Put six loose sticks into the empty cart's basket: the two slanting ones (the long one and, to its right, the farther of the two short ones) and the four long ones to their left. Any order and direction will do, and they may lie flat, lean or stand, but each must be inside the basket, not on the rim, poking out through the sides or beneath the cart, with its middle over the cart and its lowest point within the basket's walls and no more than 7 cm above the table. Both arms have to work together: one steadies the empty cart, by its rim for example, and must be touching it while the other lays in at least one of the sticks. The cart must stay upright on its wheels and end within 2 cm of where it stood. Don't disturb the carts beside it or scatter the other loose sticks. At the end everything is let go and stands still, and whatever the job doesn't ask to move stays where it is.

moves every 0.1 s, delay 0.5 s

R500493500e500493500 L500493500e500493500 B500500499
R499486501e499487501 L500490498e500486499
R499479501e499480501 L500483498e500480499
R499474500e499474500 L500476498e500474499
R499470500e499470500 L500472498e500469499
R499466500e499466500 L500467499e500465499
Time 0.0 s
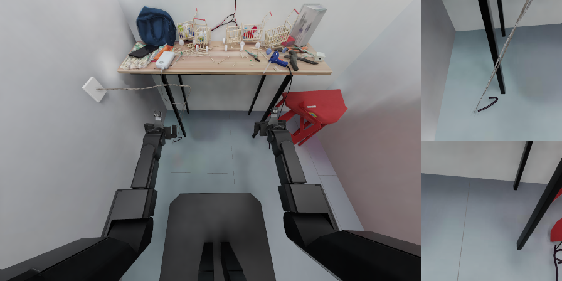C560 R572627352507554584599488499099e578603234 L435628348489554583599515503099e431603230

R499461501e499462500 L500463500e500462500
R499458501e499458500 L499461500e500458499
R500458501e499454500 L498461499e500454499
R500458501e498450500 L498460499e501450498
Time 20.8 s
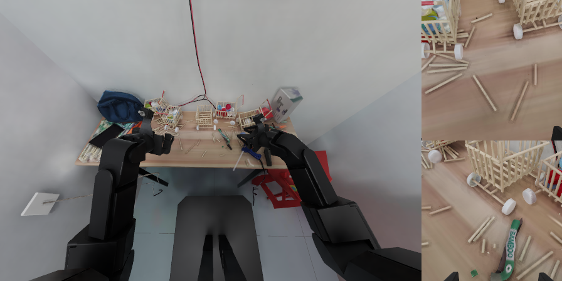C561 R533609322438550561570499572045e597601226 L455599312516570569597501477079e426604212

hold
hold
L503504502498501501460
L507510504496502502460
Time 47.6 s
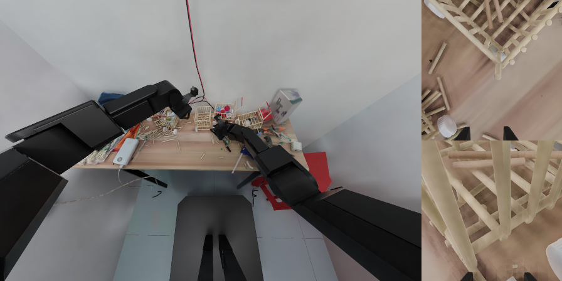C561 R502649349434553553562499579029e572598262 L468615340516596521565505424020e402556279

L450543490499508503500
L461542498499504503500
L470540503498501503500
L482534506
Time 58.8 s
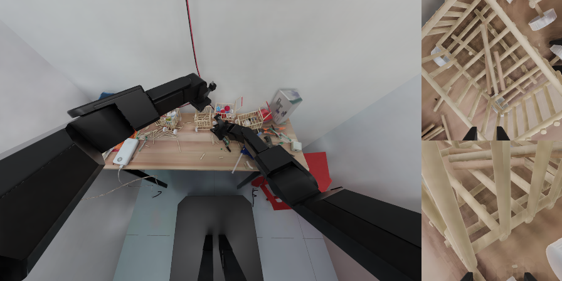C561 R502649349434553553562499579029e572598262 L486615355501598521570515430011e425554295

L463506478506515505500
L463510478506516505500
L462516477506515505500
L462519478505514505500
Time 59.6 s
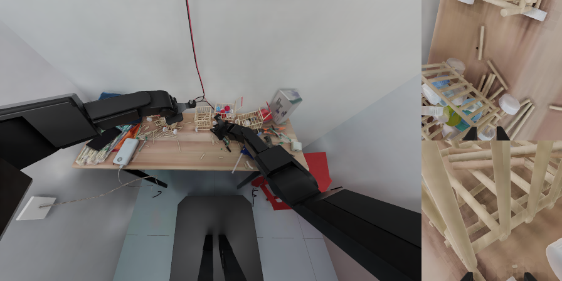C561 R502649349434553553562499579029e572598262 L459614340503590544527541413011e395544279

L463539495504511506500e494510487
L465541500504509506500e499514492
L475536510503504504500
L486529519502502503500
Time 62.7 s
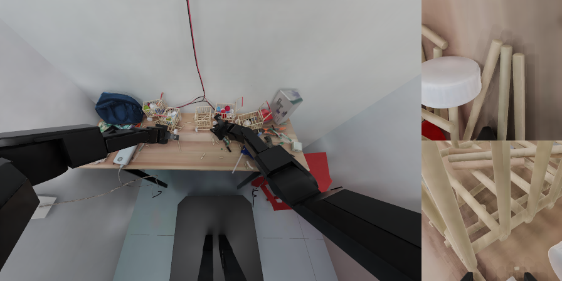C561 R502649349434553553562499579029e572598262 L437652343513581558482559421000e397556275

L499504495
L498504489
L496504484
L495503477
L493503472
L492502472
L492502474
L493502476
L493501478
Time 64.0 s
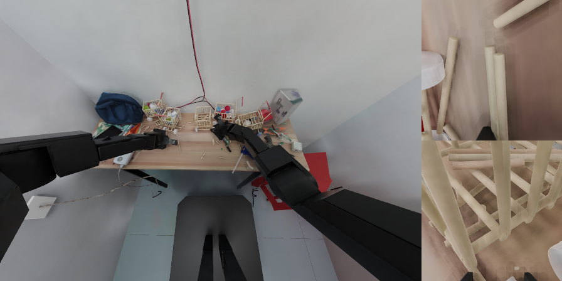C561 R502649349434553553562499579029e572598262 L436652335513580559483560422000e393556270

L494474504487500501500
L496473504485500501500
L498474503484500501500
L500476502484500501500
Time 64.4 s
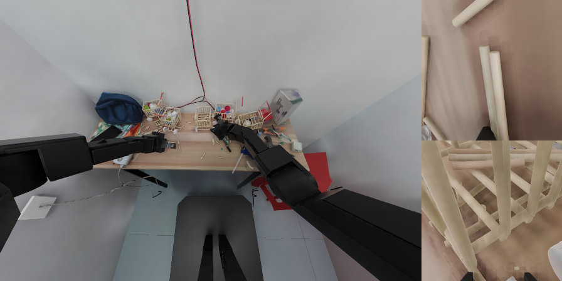C561 R502649349434553553562499579029e572598262 L435652329513584553481555418000e391554268

L505483501484500501500e510491515
L512487500484500501500e515496517
L514497505488499500500
L511504511491500500500
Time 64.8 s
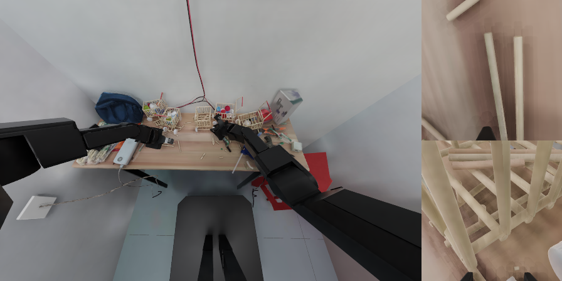C561 R502649349434553553562499579029e572598262 L434646326512595530479532408000e390547272

L506511513495499500500
L502516513
L498510508
L498502503
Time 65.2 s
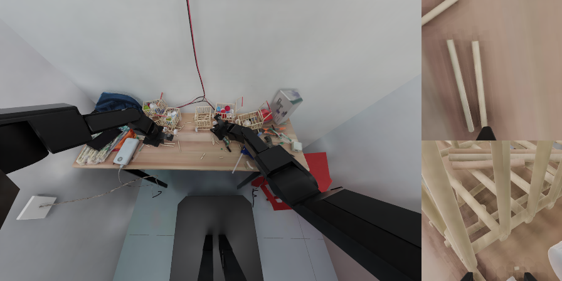C561 R502649349434553553562499579029e572598262 L435644321510599503477506403000e394544278

hold
hold
hold
hold
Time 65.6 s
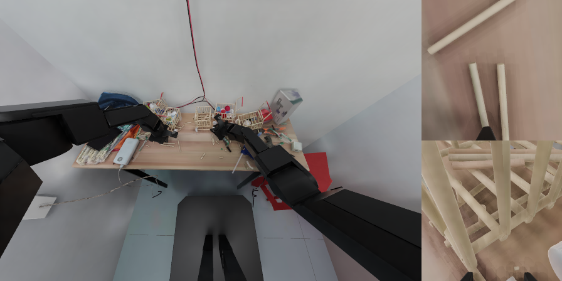C561 R502649349434553553562499579029e572598262 L438648325511599498478500403000e402547284

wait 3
L501499500500500499540
L501499500500500499540
L500499500500500500537
L500499500500500500517
L500499500500500500506
hold
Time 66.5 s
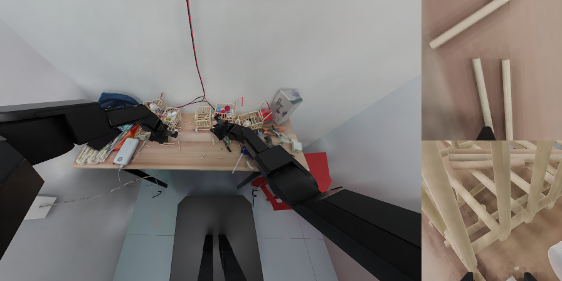C561 R502649349434553553562499579029e572598262 L437648325510599498478500402004e402547284

hold
hold
hold
hold
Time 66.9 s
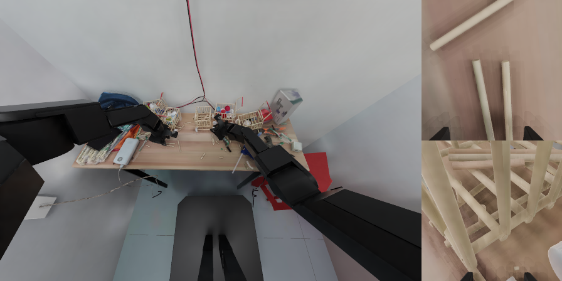C561 R502649349434553553562499579029e572598262 L437648325511599498478500402045e402547284

L500501499500499500500
L500502497500498500500
L502504495500497499500
L502505492500496499500
L503505492500497499500
L502504494500497498500
L499503498
L498504500
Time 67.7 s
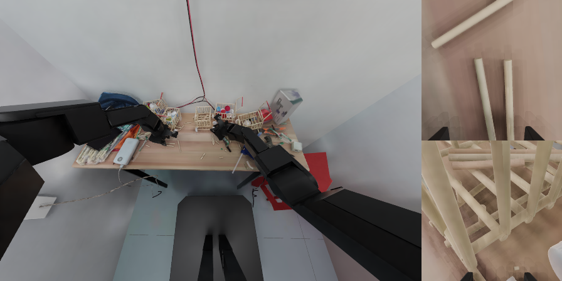C561 R502649349434553553562499579029e572598262 L437649325510600499479501402045e402547284

L497503501
L496505502
L495507502
L500500500500500500500
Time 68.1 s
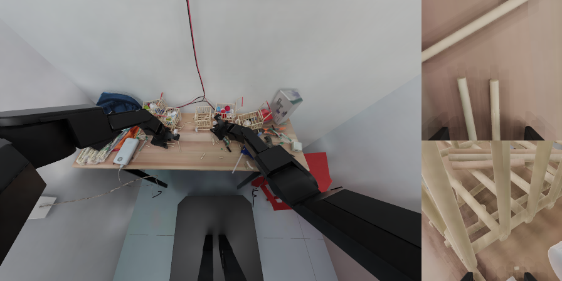C561 R502649349434553553562499579029e572598262 L439652323510599498482500402045e402549283

L500500500
L500499500
hold
hold
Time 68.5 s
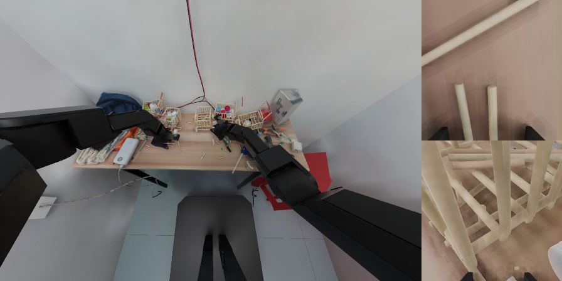C561 R502649349434553553562499579029e572598262 L439652322512599498483500402046e402550283

R500499500500500500494 L500501500500500500461
R500499500500500500494 L500502500500500500461
R501499500500500500494 L501502500500500499475
R500500500500500500505 L500501500
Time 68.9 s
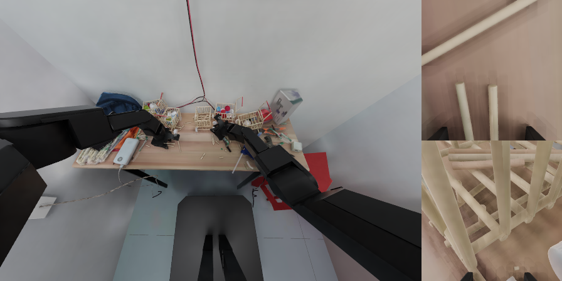C561 R502649349434553553562499579029e572598262 L439652323512599498482500402046e402550283

R500500500
hold
hold
hold
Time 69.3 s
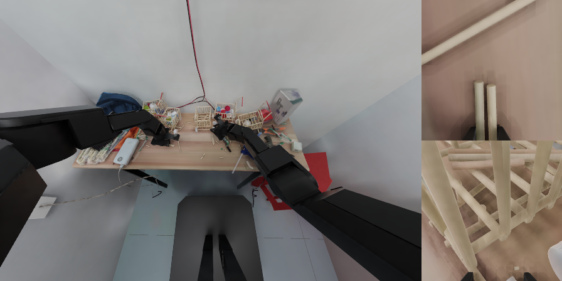C561 R502649349434553553562499579028e572598262 L439652322512599498482500402010e402550283

L500495498
L499489497
L503480497500497499500
L502475500501494499500
L501476501502495498500
L502481502502497498500
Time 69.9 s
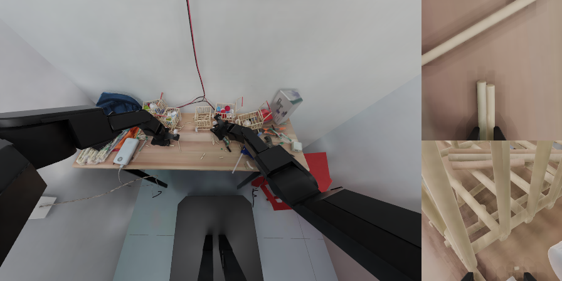C561 R502649349434553553562499579028e572598262 L439652322512599498482500402008e402550283

L503483504502497498500
L503483506502496498500
L503483507502497499500
L501484507502497499500
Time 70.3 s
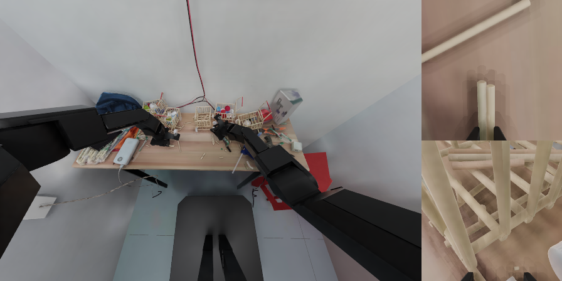C561 R502649349434553553562499579028e572598262 L440648320511599497486499401008e399549281

L502485507501497498500
L501486507501497498500
L500486507502497499500
L499488506502498499500
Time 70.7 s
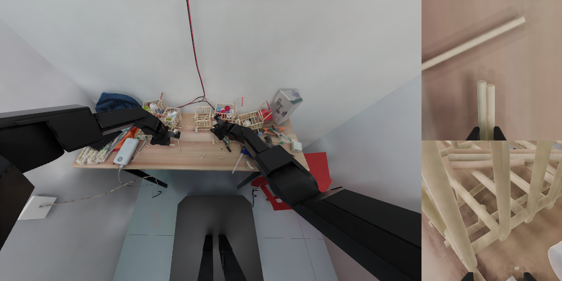C561 R502649349434553553562499579028e572598262 L442644319512599498489499401008e397547279

L498490505
L497492505
L497492505
L497492505
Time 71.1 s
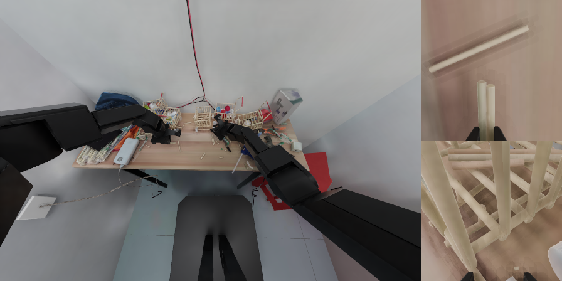C561 R502649349434553553562499579028e572598262 L444642320513599498492499400008e397547279

L498494504
L500497502
hold
hold
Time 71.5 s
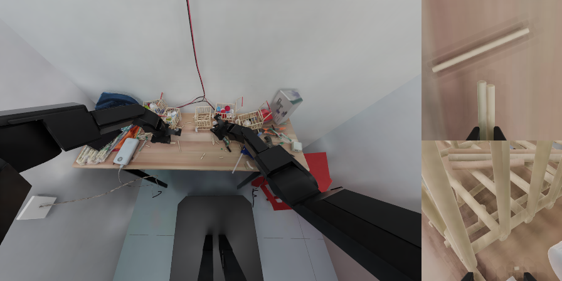C561 R502649349434553553562499579028e572598262 L444641320513599499493500400008e396546279

hold
L506490504500496500500
L512481507501492500500
L520473513503490499500
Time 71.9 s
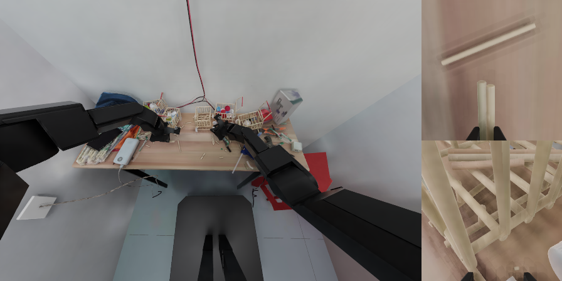C561 R502649349434553553562499579028e572598262 L443639321513599500494501400008e395545279

L525470513502488498500
L528471515502488498500
L531472517502487498500
L536473520503486498500
L544473521503486497500
L548474522502486497500
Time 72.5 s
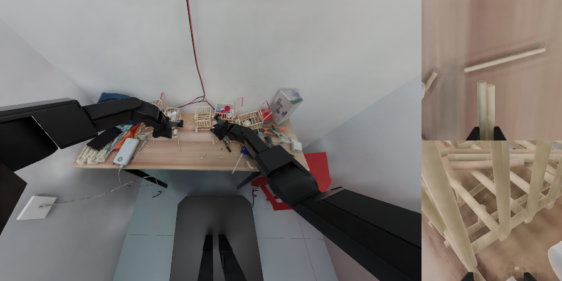C561 R502649349434553553562499579028e572598262 L448632325514599503508502400008e395544279

L546475524502486497500
L546478527503486497500e530511519
L544481529503485497500e534510520
L546489531502484497500
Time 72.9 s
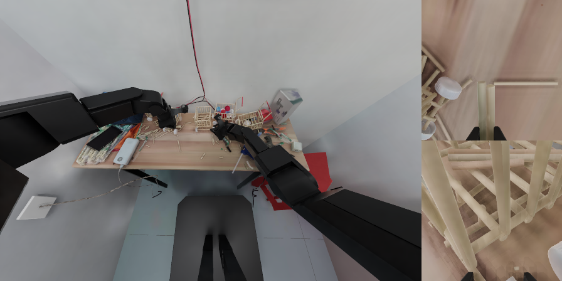C561 R502649349434553553562499579028e572598262 L456621333513599509533504406008e397543281

L541497533501484499500
L536504533501486499500
L530512529501488499500
L519527521501489500500
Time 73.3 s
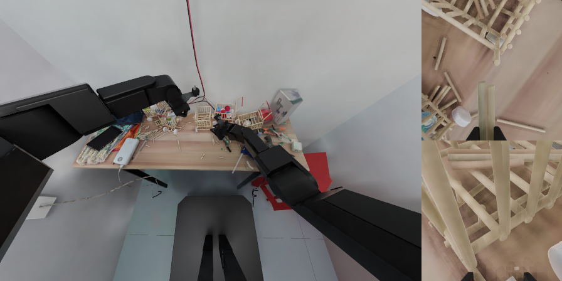C561 R502649349434553553562499579028e572598262 L471610343513598516555506417008e406545287

L513536514500489500500
L507541505499492501500
L505546497498496501500
L503544495498498502500
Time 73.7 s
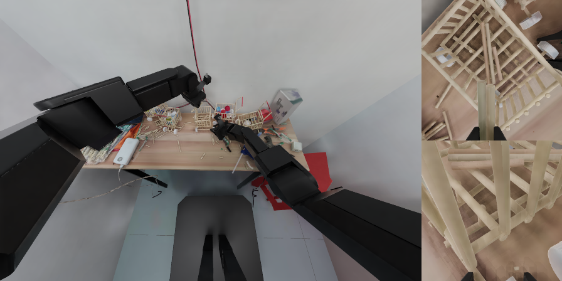C561 R502649349434553553562499579028e572598262 L485609356513597521572506431008e420548295

L502542495498500502500
L504537495
L503534493498500503500
L503524493498500503500
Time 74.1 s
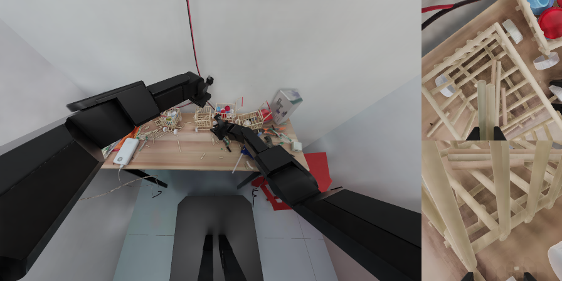C561 R502649349434553553562499579028e572598262 L489618363512596525581506441008e429553297

L505515493498501502500
L505509494
L506508494
L506508494
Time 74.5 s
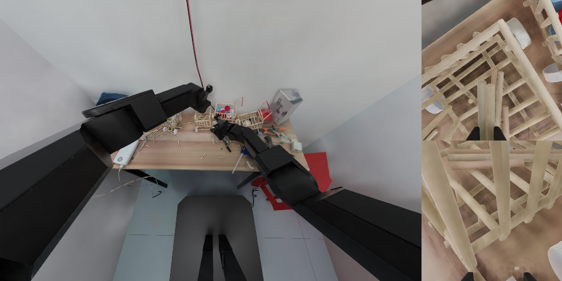C561 R502649349434553553562499579028e572598262 L489630364512596526582505443008e433557296

L506508494
L505508494
L502505496
L500502499
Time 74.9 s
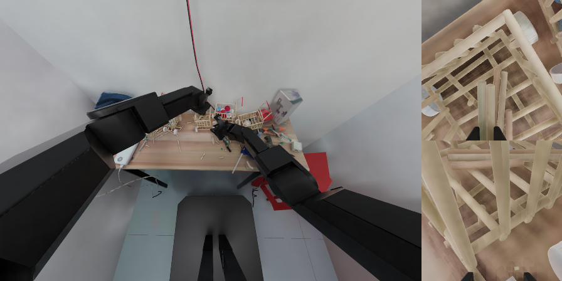C561 R502649349434553553562499579028e572598262 L488633363511596525582505443008e435559296

hold
hold
hold
hold
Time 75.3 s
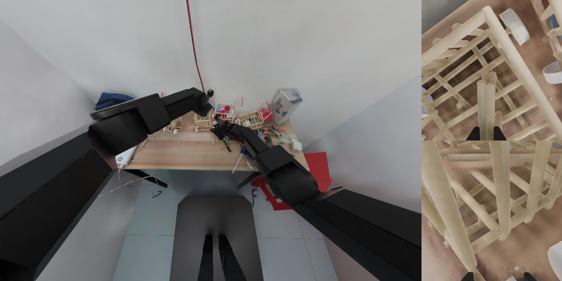C561 R502649349434553553562499579028e572598262 L490634362511597524582505442008e436559296

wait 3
L500499500500500500510
L500499500500500500510
L500499500500500500507
hold
hold
